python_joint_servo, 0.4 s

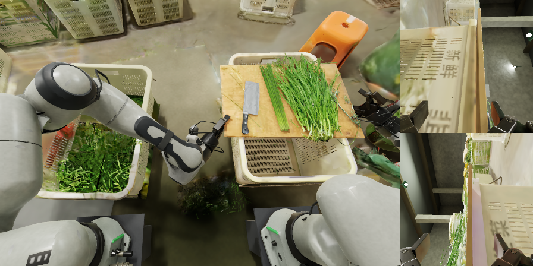R joints -71 87 14 -55 68 89 -50, 545 -743 4, 79 61 2, 2 0 -100, 88. L joints 12 83 -40 -121 -147 103 134, 455 -156 -42, 76 -65 -5, 4 -3 100, 87. Camera 69 0 711, 40 -4 -92, -4 -100 2
right.servo_j([-1.239, 1.511, 0.252, -0.955, 1.179, 1.546, -0.870])
right.gripper.move(0.088)
left.servo_j([0.210, 1.454, -0.703, -2.106, -2.558, 1.799, 2.331])
left.gripper.move(0.087)

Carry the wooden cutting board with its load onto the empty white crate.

right.servo_j([-1.289, 1.311, 0.234, -1.225, 1.239, 1.692, -0.920])
left.servo_j([0.375, 1.344, -0.727, -2.277, -2.525, 1.760, 2.345])
left.gripper.move(0.088)
